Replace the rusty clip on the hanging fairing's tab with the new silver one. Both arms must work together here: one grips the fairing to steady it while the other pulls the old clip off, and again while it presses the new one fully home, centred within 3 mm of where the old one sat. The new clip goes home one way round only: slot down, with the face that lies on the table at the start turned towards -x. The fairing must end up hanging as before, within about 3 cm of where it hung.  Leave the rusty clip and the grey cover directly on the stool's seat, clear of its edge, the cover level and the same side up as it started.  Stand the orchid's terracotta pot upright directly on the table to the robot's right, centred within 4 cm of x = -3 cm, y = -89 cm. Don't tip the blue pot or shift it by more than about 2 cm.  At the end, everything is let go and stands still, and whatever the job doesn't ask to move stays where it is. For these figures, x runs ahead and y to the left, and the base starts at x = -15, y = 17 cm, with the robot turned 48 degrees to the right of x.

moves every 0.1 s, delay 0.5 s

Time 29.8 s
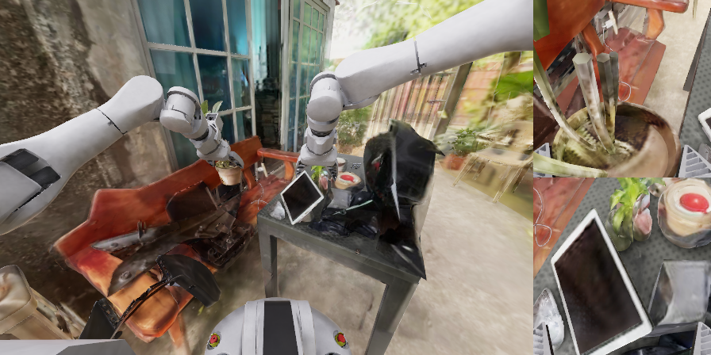C527 R545582408513583554597501475119e598491312 L463577428513571570598499483107e399525309 E500527

B517485481
B517485482
B516485481
B516485481
B516485481
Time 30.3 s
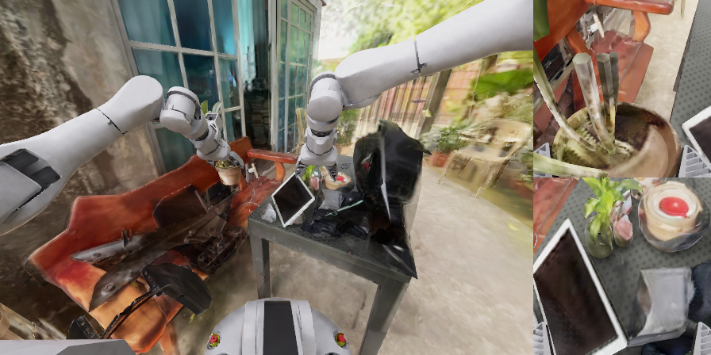C527 R545584409513583554597501475119e598492312 L464579428513571570598499482107e400527310 E500527

B516485481
B516485481
B517485481
B513488487
B510492492
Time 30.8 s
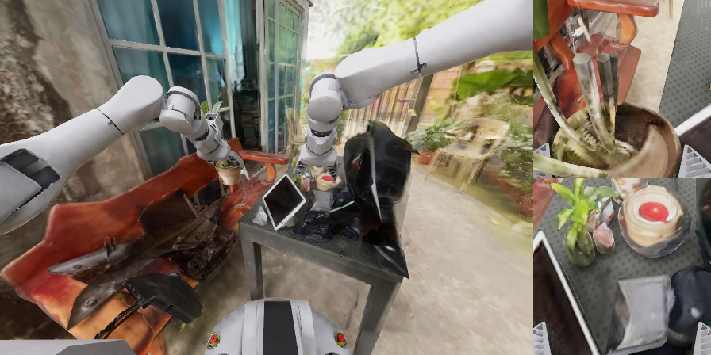C527 R545579407513583554597501475119e598488310 L463575426513571570598499483107e399523307 E500527

B506495496
hold
hold
hold
hold
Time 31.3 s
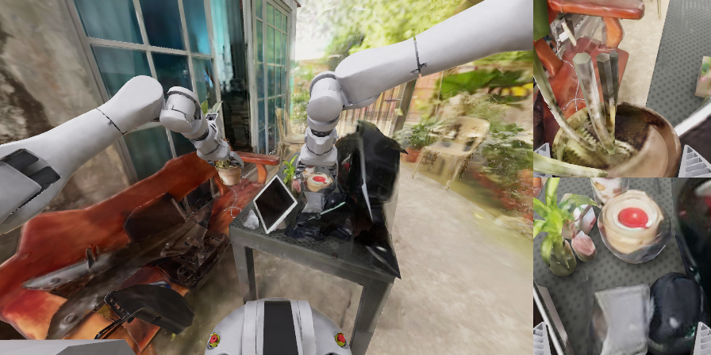C527 R547578406514583554597501474119e599486309 L465573426513571569598499482107e400521308 E500527

R501508503500501501500
R501516505500501503500
R503528508500501505500
R504535510500502506500
R505533508499502505500
R504530507499501505493
R504526507499501505493
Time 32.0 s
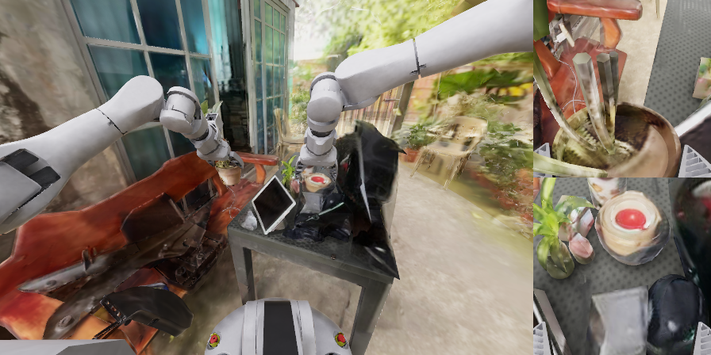C527 R546579407513583554597502474119e599487309 L464573426513571569598499482107e400521308 E500527

R505524506499502504500
R504519505e505519502
R503516503500501502500e506518501
R502513501
R502509502
